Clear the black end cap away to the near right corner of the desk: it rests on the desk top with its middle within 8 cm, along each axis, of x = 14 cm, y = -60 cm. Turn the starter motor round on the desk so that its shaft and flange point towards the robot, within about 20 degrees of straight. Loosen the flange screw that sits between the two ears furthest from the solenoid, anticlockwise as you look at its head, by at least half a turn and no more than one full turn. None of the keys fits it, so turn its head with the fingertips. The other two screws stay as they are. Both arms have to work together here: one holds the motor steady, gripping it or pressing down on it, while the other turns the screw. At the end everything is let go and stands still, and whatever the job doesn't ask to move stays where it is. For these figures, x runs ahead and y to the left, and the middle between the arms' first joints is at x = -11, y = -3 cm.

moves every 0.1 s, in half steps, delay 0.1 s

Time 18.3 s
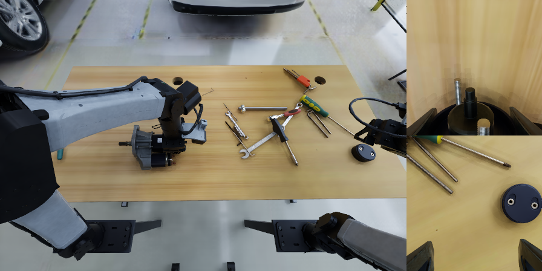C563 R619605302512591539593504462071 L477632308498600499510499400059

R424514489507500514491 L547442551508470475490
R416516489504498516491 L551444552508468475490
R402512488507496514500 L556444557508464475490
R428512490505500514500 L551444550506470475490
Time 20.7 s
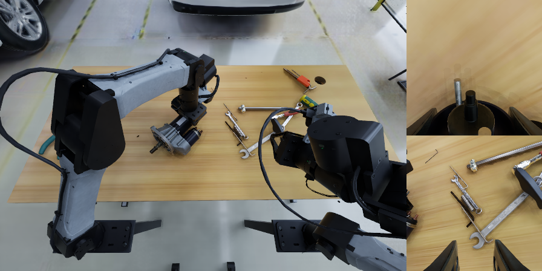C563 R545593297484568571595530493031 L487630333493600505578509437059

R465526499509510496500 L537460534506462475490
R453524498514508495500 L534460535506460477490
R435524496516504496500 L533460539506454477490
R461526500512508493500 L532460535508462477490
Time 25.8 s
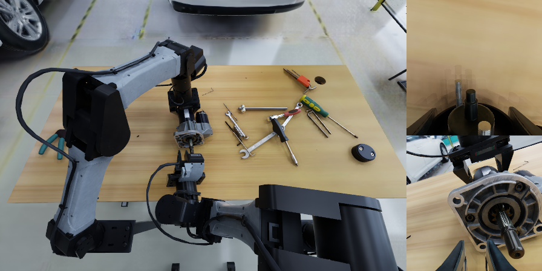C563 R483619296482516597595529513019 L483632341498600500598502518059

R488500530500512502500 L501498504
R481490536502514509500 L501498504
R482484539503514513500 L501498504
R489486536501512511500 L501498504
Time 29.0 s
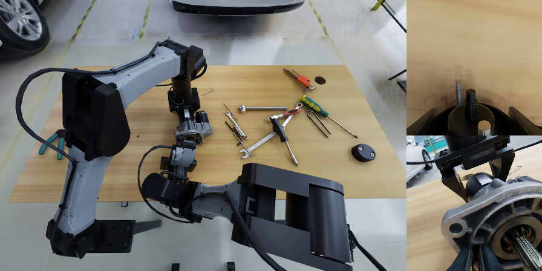C563 R480621308496515599596528500008 L483632341498600500598502519059

R496500499500498500492
R496500499500498500492
hold
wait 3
R498500500502492461492
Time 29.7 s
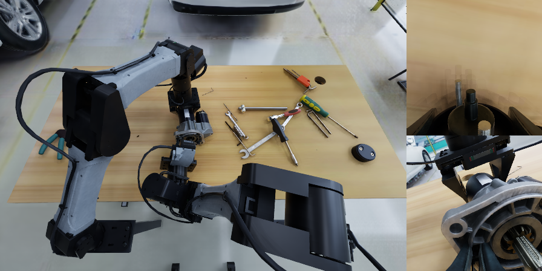C563 R480621308496515599596528500009 L483632341498600500598502519059

R498500500501486422492
R499500498503482389492
R499498498504480371492
R500498498504478363492
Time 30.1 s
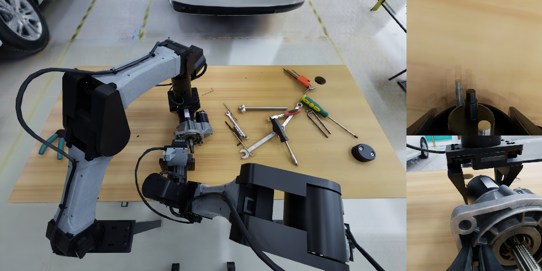C563 R480621308496515599600497505009 L483632342498600501598502519059

R499498498503478358492
R499498498503478356492
R499498498504478354492
R499498498504476353492
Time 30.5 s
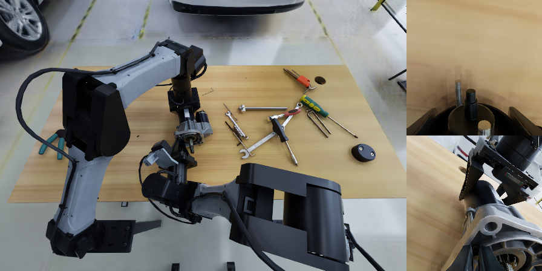C563 R479621308496515599577437512008 L483632342498600501598502519059

R499498498504476353492
R499498498504476353493
R500498498504478354493
R500498498502482393493
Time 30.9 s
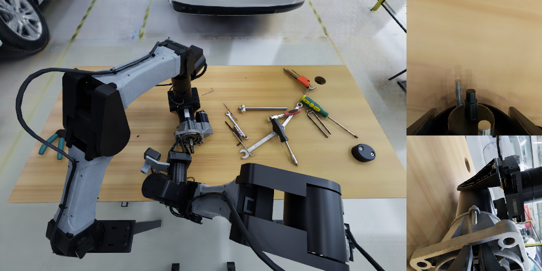C563 R480621308497515599518403515008 L483632342498600501598502519059

R500498498500488434493
R499498498499492463493
R499498498499496479493
R499498498500496485493
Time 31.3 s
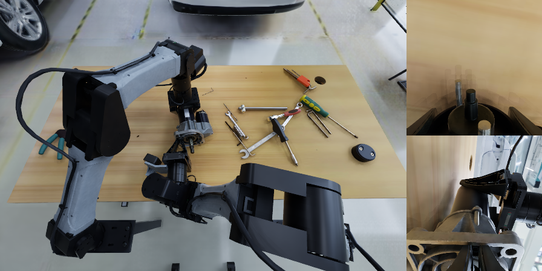C563 R480621308497515599485402514008 L483632342498600501598502519059

R499498498499496489514
R499498498498498493507
hold
R502490500
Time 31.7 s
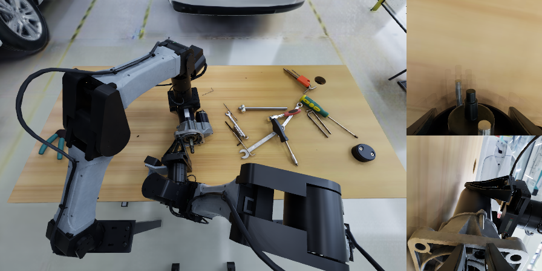C563 R479623308495517598478404515017 L483632342497600501598502519059

R504492499503502505500
R502492499
R504494499
R508496492500500500500
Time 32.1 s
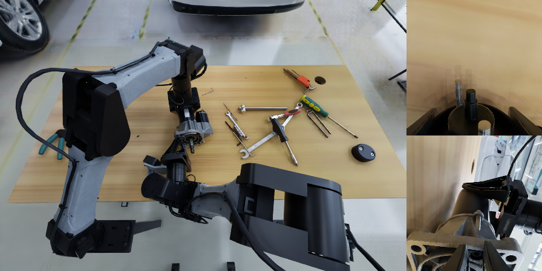C563 R479622308495516599479403515015 L483632342497600501598502520059

R508496484500498500500
R512498476499498512505
R516502469499498522505
R515502467496502559500
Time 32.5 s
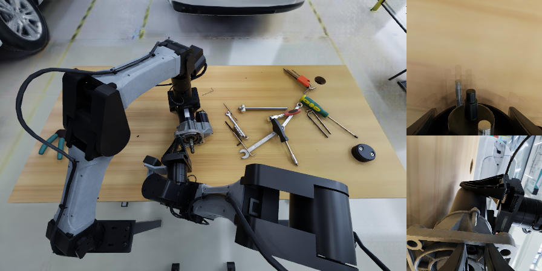C563 R479620307494516598482403515018 L483632342497600501598502520059

R512504468494506589500
R513506472488512621500
R513510474484516638500
R512508478482518652500
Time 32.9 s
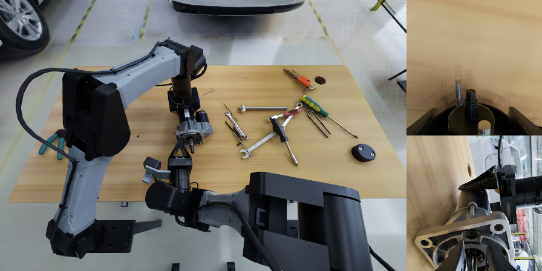C563 R480619303490516598524405518019 L483632342497600501598502520059

R511508482480520660500
R510512486480522660500
R507510489480522660500
R507510489481520648500
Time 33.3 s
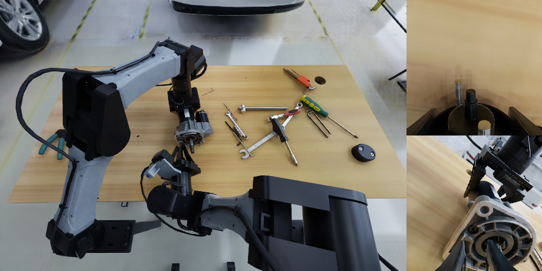C563 R480619301488516598585450518019 L483632342497600501598502520059

R508510492482518636500
R508510492486516606500
R508510492489512584500
R508510494493508552500
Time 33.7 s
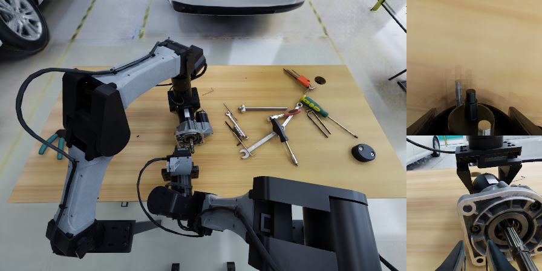C563 R481618301487515598599511511019 L483632342497600501598502520059

R506510493497504530500
R506510493497502514500
R508510494
R506510493
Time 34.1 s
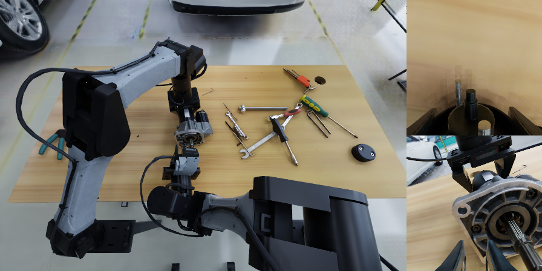C563 R481619301488515598596528508019 L483632342497600501598502520059

R506508493
R506508493
R507508496
R505506497
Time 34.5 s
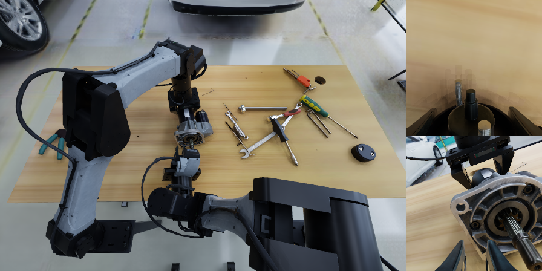C563 R481619300487516598595530508019 L483632342497600501598502520059

R504502499
R502502500
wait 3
R502500509
R504500517502498499500
R500500523500500498500
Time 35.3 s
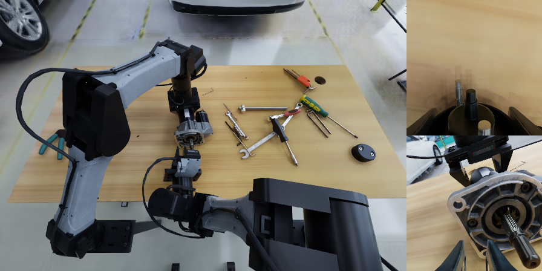C563 R481619300487516598595531508019 L483632342497600501598502520059

R498508524500502494500
R498510526500504494500
R491508527
R487508526499504498500
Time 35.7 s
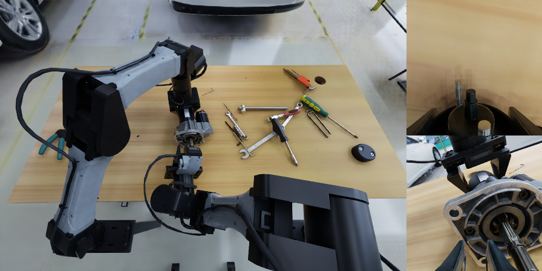C563 R482619302488515598595530507019 L483632342497600501598502520059

R485510525
R486512523
R486516523500504500500
R485518525
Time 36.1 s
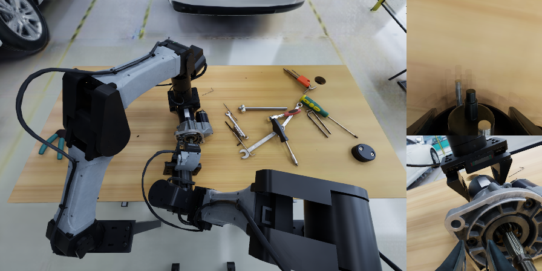C563 R482618304490515598595530505019 L483632342497600501598502520059

R487520526
R490518524499504496500
R488518522
R489518518
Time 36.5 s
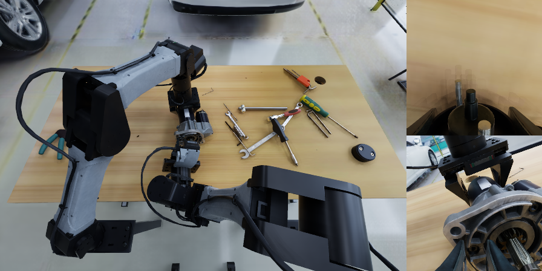C563 R481618306491515599595531504019 L483632342497600501598502520059

R492520515
R493520513
R493520513
R493520513
R493520513
R493518511
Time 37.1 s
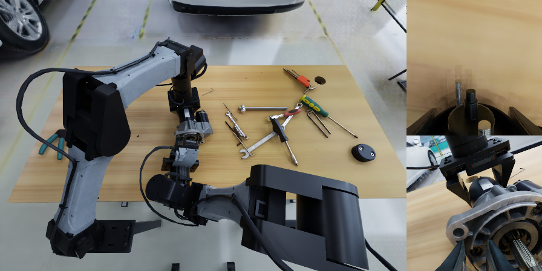C563 R480618307492515599595531503019 L483632342497600501598502519059

R495516511
R495514511
R499504506
R494496499
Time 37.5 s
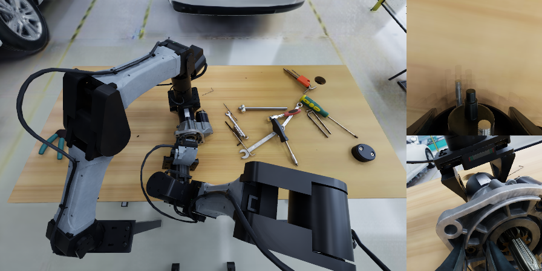C563 R481621309493516599596528502019 L483632342498600501598502519059

R495496497
R495496497
R495496497
R495496497
R497496497
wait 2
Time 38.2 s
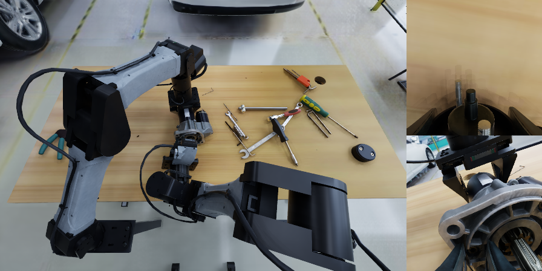C563 R480621309493516598596528503019 L483632342498600501598502519059

hold
R500498500500502502481
R500498500500502502481
R504500501500502502493
R504500501500502502492
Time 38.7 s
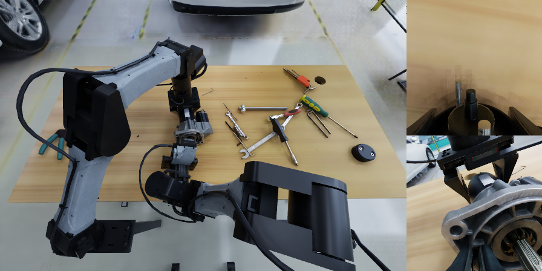C563 R480620309493516598596528503009 L483632342498600501598502519059

R504500501500502502492
hold
hold
hold
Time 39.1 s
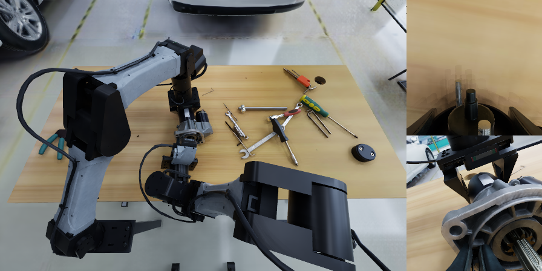C563 R480620309493516598596529502009 L483632342498600501598502519059

hold
R502500499504494460492
R502500499505488421492
R502500499508482387492
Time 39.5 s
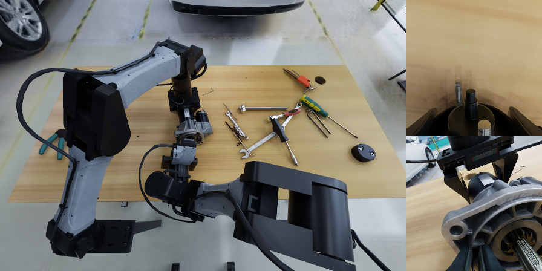C563 R480620309493516598597523503009 L483632342498600501598502519059

R502500499508480370492
R502500499508480360492
R502500500509478356492
R504500501510478354492
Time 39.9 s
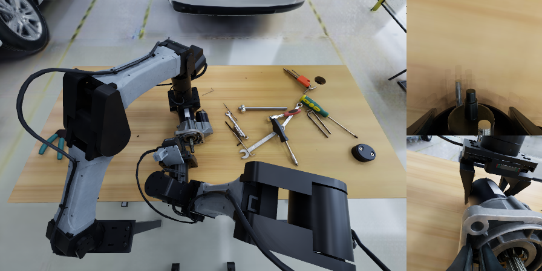C563 R480621309493516598594467512009 L483632342498600501598502519059

R504500501510478352492
R502500499510478352492
R502500499510478354492
R504500499510478354492
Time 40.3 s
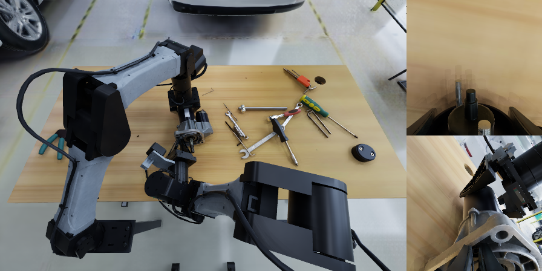C563 R479621309493517598550415518008 L483632342498600501598502519059

R504500501510478354493
R504498499508484393493
R502498499505490431493
R502498499503494464492
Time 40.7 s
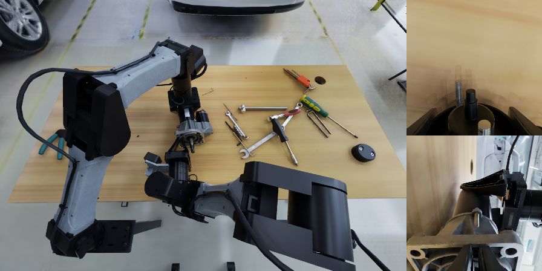C563 R480621309494517598492402516008 L483632342498600501598502520059

R502498500503498480492
R502498500501498486492
R502498500503498488492
R502498500502498490492
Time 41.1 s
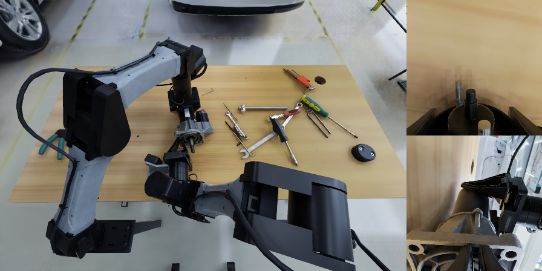C563 R480621309494516598483403515008 L483632342498600501598502520059

R502498500501500494492
hold
hold
hold
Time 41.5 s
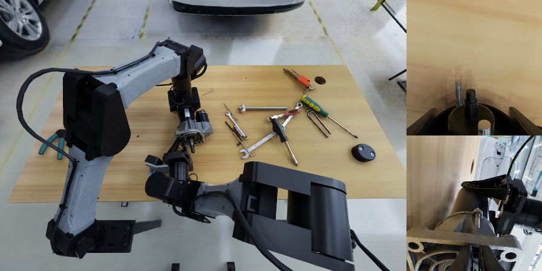C563 R480621309494516598479403514008 L483632342498600501598502520059

R502498500500500502514
R502498500500500502510
R502498499500500502508
hold
hold
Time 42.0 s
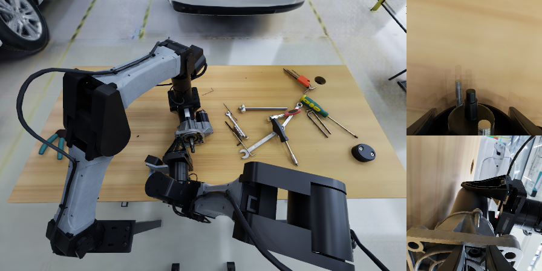C563 R480621308494516598478403514019 L483632342498600501598502520059

hold
R502498490 L498500500500500502514
R504496483500496502500
R508492467500492502500 L500500500500500500517
R506488450500486502500 L500500500500500500505
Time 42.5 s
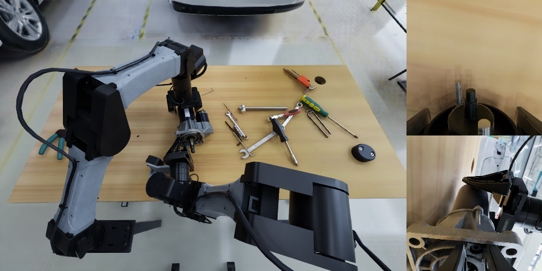C563 R481621308493516598478403515019 L483631342498600501598502520073

R502472443500482502500 L498490500
R502458443500482502500 L498480500
R502448453500484502500 L498454501
R502448459500486500500 L499436506
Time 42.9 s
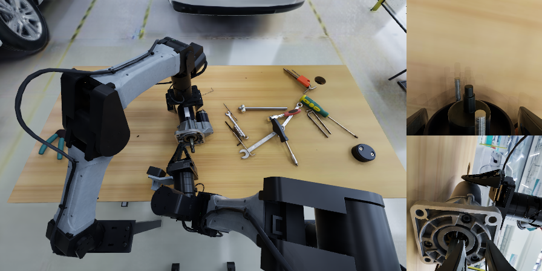C563 R483616299486516598479403513019 L484629342498600502598502520076

R501464469499488498500 L500432508505500497500
R500480477499490496500 L500442508507500496500
R497496487500492494500 L496466499
R496504491500494494500 L494472499502500499500
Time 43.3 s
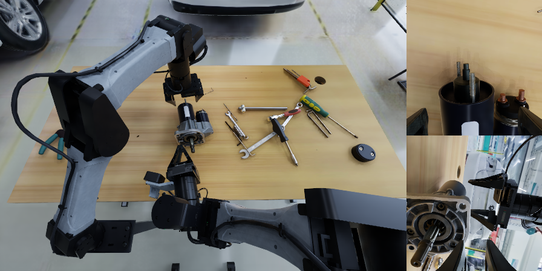C563 R483609295482515597481402511019 L484617343500600505598499520076

R496508493500494494500 L496482501
R496506493500494494500 L496494499
R496506493499494496500 L494504499
R494506492499494496500 L494508499
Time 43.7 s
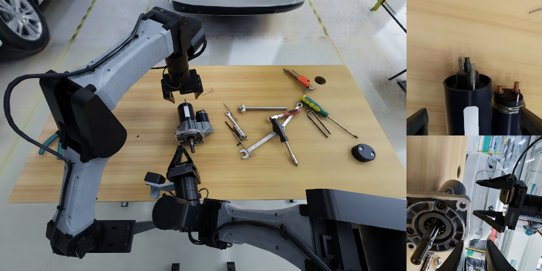C563 R483609295481515597480403511019 L484613343501600507598498520076

R495504495 L494508499
R497502497 L494508499
L494508499
L494508499
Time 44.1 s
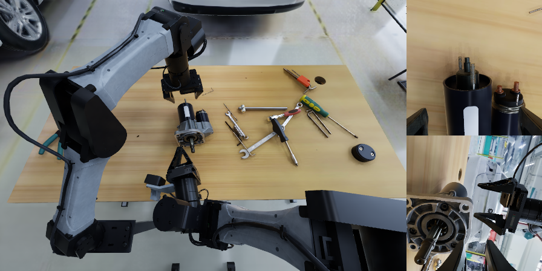C563 R483609294480516597478403511019 L484613343501600507598498520076

L496508499
L496508499
L496508499
L496508499
L497508497
L499506498
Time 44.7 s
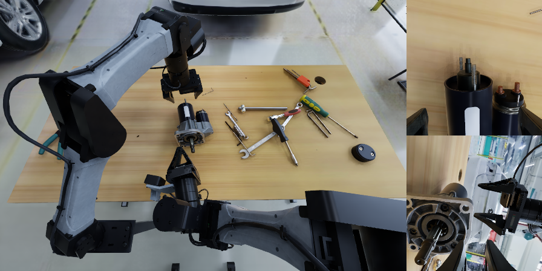C563 R483609294479516597478403511019 L484613343501600507598498520076

L499508498
L499506498
L499506498
L499506498
L499506498
L500506498
L500504498
L500504498
hold
L500504500
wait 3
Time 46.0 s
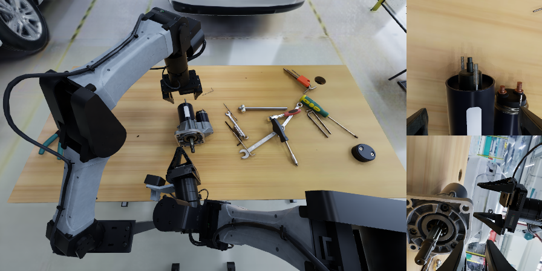C563 R483609294479516597478403511019 L483613343501600506598498520076

hold
hold
hold
hold
